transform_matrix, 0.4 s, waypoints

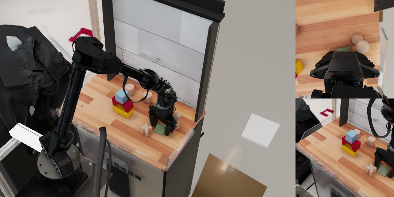R 291 -122 16, -1 0 -100, -18 -98 0, 50. Camera -285 -423 843, 58 35 -74, 52 -85 0
matrix: 0.984 -0.177 -0.009 0.291 -0.177 -0.984 0.001 -0.122 -0.009 0.001 -1.000 0.016; gripper: 0.050

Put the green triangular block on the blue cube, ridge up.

matrix: 0.983 -0.182 -0.007 0.291 -0.182 -0.983 0.003 -0.122 -0.007 -0.002 -1.000 0.016; gripper: 0.019
